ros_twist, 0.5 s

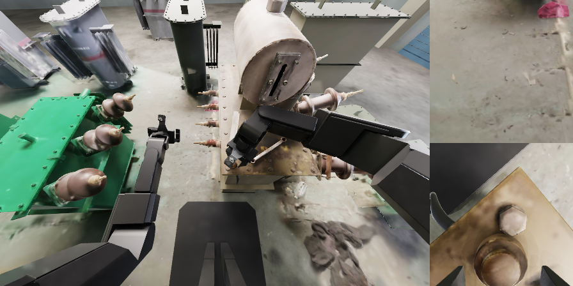R 403 -58 30, -23 21 -95, 65 76 1, 45. L 601 278 -26, 83 12 -55, 3 -99 -16, 99. Base. Camera 219 26 497, 51 0 -86, 0 -100 1

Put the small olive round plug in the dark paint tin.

right_twist: {linear: {x: -0.010, y: 0.007, z: -0.026}, angular: {x: 0.00, y: 0.02, z: -0.01}}
right_gripper: {position: 0.046}
left_twist: {linear: {x: 0.000, y: 0.000, z: 0.000}, angular: {x: 0.00, y: 0.00, z: 0.00}}
left_gripper: {position: 0.099}
cmd_vel: {linear: {x: 0.000, y: 0.000}, angular: {z: 0.000}}
